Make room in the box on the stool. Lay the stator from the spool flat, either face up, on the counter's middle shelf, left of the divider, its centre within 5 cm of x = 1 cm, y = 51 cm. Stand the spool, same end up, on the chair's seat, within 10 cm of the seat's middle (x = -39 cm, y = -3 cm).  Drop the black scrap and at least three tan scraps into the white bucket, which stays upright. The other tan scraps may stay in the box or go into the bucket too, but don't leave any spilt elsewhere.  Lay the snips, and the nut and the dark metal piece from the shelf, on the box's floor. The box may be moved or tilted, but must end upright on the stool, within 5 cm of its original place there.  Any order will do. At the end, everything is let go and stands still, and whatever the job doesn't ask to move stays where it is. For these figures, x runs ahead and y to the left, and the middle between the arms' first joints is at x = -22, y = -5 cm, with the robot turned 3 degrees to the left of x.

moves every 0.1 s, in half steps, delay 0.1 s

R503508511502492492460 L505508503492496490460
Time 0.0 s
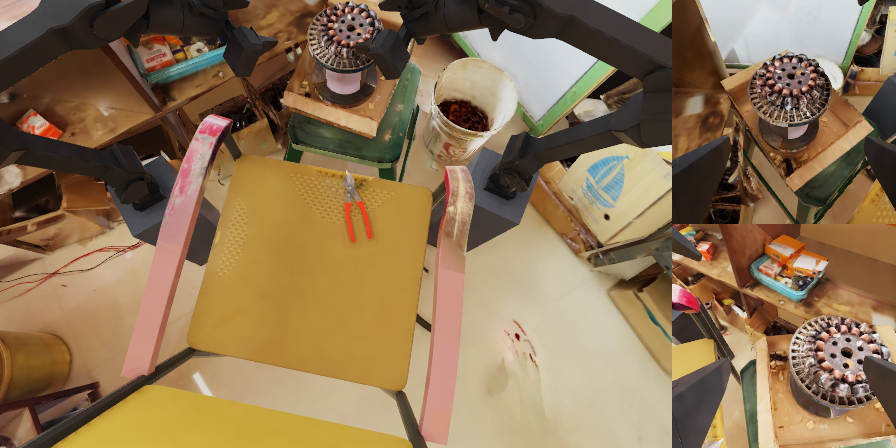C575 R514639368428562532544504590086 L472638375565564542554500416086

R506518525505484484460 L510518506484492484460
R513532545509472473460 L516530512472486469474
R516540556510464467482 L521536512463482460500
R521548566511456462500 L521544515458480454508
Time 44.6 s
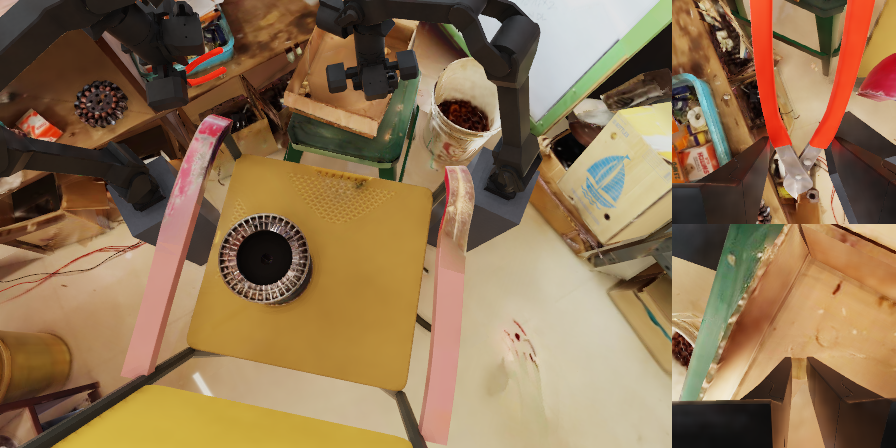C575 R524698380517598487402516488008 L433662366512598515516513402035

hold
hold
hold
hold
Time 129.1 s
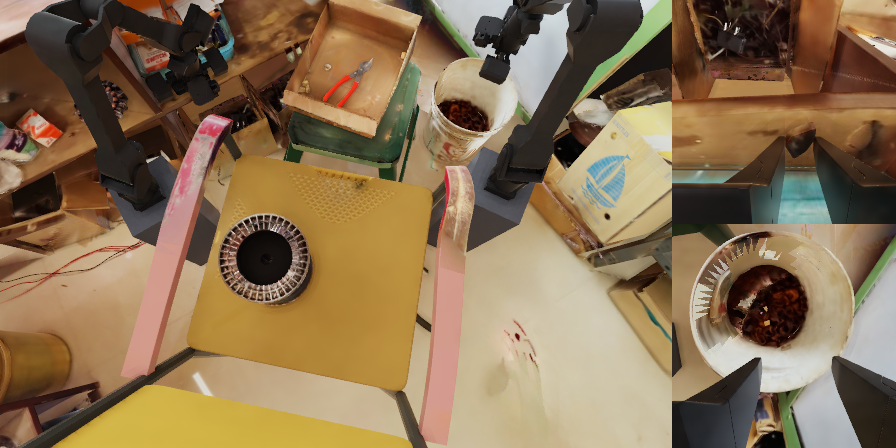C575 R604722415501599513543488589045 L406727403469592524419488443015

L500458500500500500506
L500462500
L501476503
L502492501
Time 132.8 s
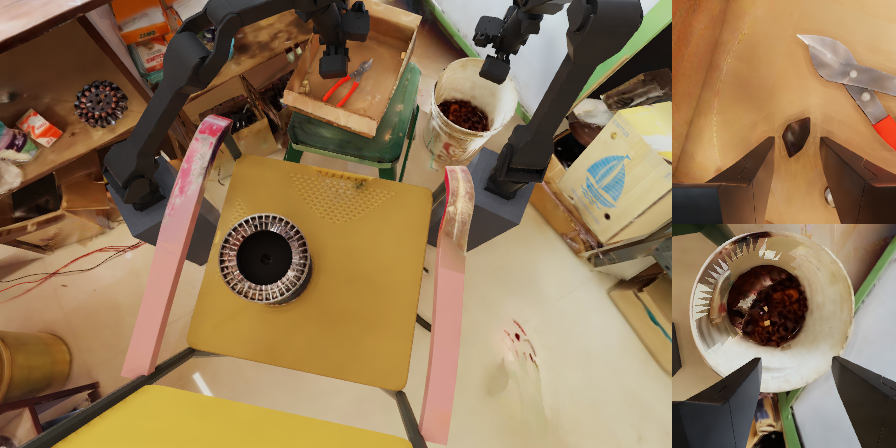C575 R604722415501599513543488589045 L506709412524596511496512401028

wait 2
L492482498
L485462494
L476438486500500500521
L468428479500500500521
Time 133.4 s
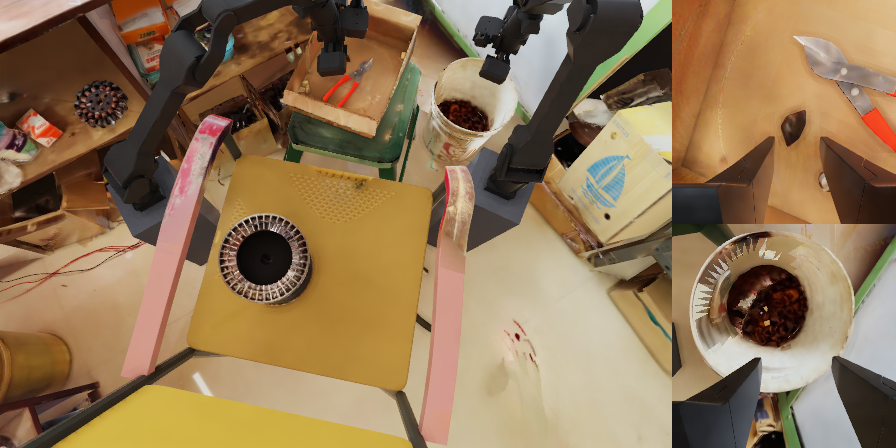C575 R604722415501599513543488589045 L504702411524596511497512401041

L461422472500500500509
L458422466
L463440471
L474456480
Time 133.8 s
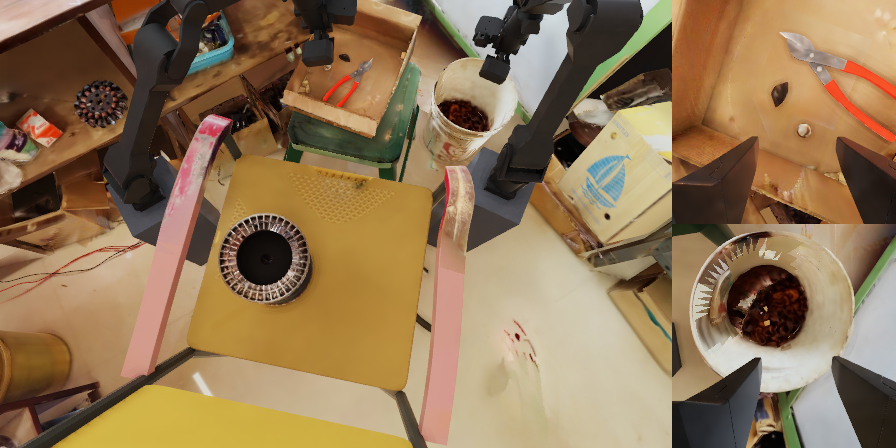C575 R604722415501599513543488589045 L497687405524596511497512401050

L487482490
L495494497
hold
hold
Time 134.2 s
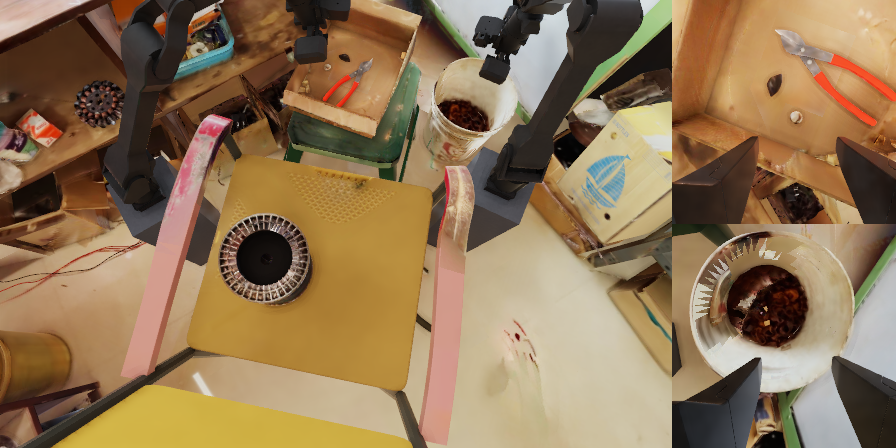C575 R604722415501599513543488589045 L495685404524596511497512401050

hold
hold
hold
hold
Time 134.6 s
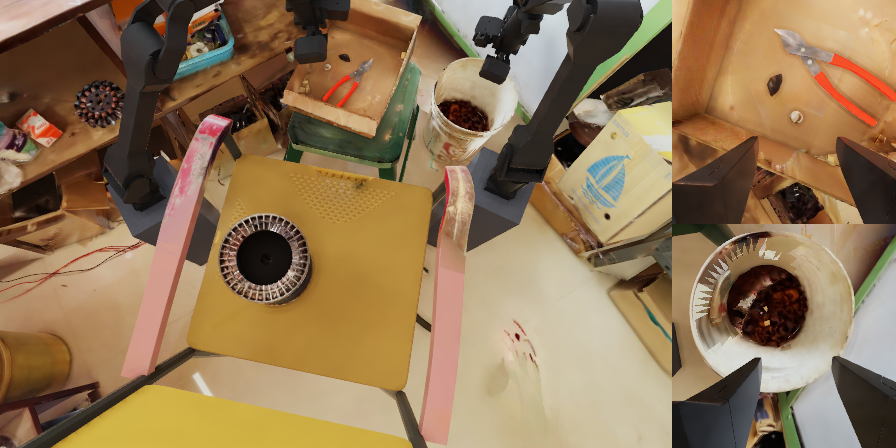C575 R604722415501599513543488589045 L495685404524596511497512401050

hold
hold
hold
hold
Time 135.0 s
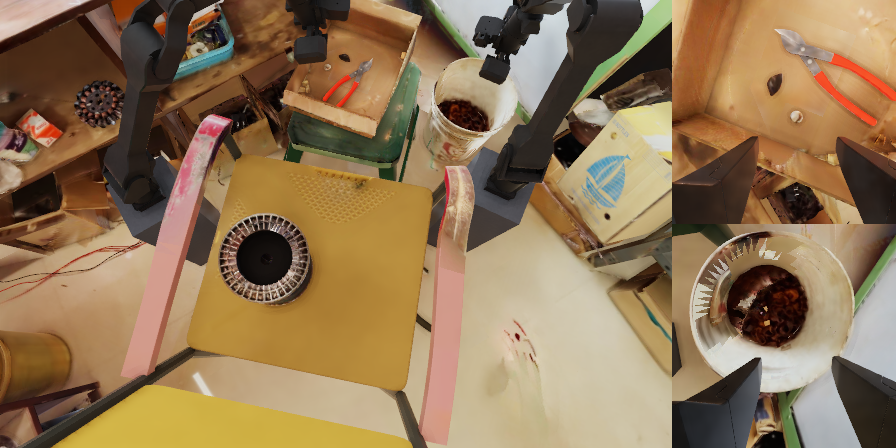C575 R604722415501599513543488589045 L495685404524596511497512401050

hold
hold
hold
hold
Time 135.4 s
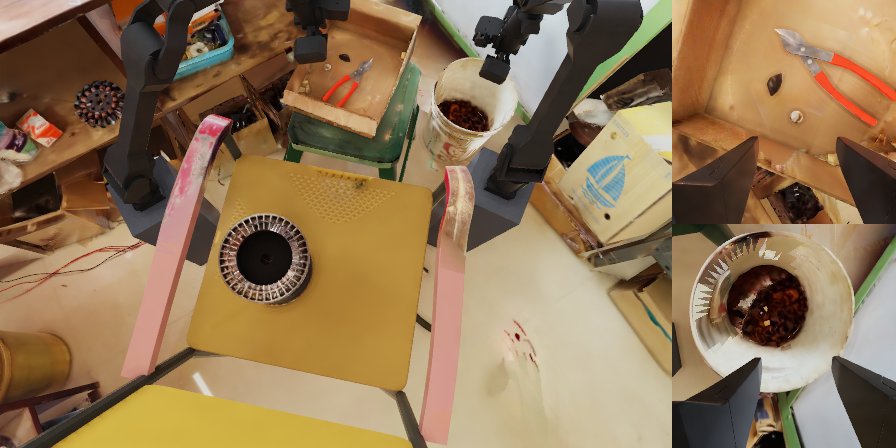C575 R604722415501599513543488589045 L495685404524596511497512401050

done
